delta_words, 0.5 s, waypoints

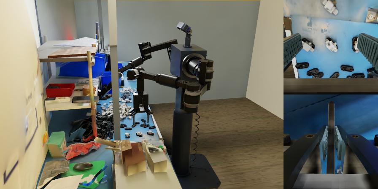R -407 803 2004, -65 73 21, 31 0 95, 11. L -6 738 1474, 1 100 0, -98 1 -19, 83. Camera 857, 0 34 94, 100 0 0

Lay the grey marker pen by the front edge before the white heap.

R right 137 up 51 away 57 cw 11 close 7 L right 0 open 1
